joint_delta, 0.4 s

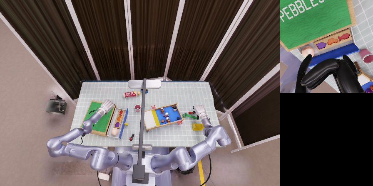R joints 32 -61 5 -74 -72 36 -5, 432 -473 105, -4 27 -96, 99 17 0, 96, tips -39 72 132, -48 154 136, -43 80 79, -55 82 65, -70 76 55. L joints -13 -56 -56 -119 1 17 117, 396 281 210, -9 -15 -98, 83 -55 0, 69, tips 32 82 126, 50 136 140, 44 69 83, 55 73 67, 70 70 57. Camera -106 -2 1348, 51 3 -86, 4 -100 -1

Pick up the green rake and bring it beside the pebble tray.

R518486505512550486453499t500500500i500501500 L500500500500500500500504t500501499i500500500
